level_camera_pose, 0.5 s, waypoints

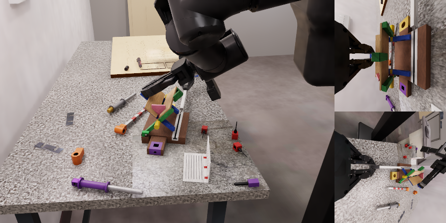R 78 458 1045, -10 70 -70, -99 0 14, 14. L -65 363 790, -83 55 12, -15 0 -99, 16. Camera 499, 0 48 88, 100 0 0
R520614511490570430401500514014 L484591447417555512485500401016

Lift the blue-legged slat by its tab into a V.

R520614511490570430401500515000 L485589447412545513485500401000
